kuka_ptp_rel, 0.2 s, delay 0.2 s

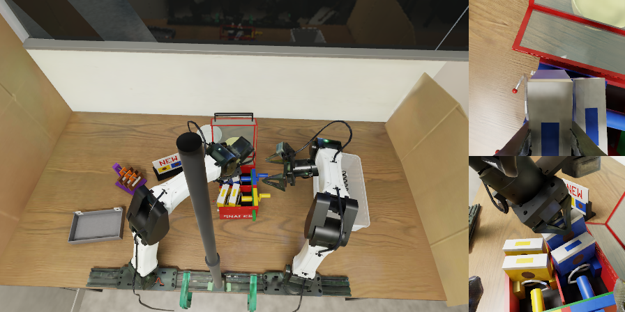R joints -10 103 87 -89 -69 -94, 323 -148 248, 7 93 -35, 97 -15 -20, 92. L joints -43 110 101 -65 -19 -59, 354 1 170, 41 8 -91, 32 -95 6, 24. Camera -112 -36 1008, 54 0 -84, 3 -100 2

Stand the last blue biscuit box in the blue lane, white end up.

R: GRIP(92.4)
L: PTP_REL {A1 -0.01, A2 0.09, A3 0.13, A4 -0.02, A5 -0.03, A6 -0.07}
L: GRIP(0.0)
